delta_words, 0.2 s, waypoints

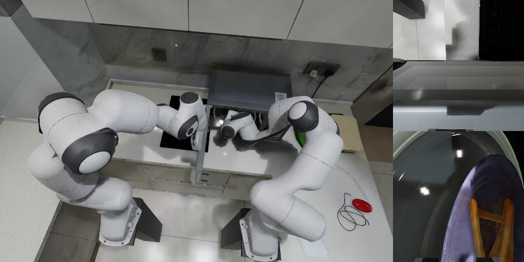R 246 1131 759, 23 68 70, 21 -74 64, 25. L 40 894 513, 19 98 -2, 14 -1 99, 0. Camera 1225, 2 86 52, 100 -2 0

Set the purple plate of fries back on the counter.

R left 2 down 4 near 6 tipaway 0 close 25 L near 1 tipaway 0
